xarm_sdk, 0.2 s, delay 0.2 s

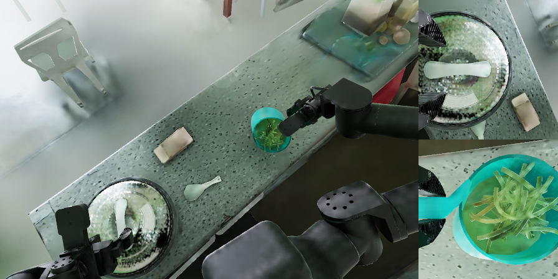R 313 -475 162, 21 -16 -97, 98 6 20, 31. L 305 228 308, 34 -13 -93, -37 -93 0, 65. Camera 153 28 1010, 30 -21 -93, -58 -82 0
right.set_servo_cartesian([313.2, -475.1, 162.4, 168.3, 9.5, 91.4])
right.set_gripper_position(250)
left.set_servo_cartesian([305.0, 228.2, 308.5, -179.7, -21.6, -22.0])
left.set_gripper_position(526)

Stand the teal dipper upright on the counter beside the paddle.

right.set_servo_cartesian([322.3, -384.5, 154.0, 167.7, 9.9, 106.6])
right.set_gripper_position(0)
left.set_servo_cartesian([305.1, 228.3, 308.7, -179.7, -21.7, -22.0])
left.set_gripper_position(525)
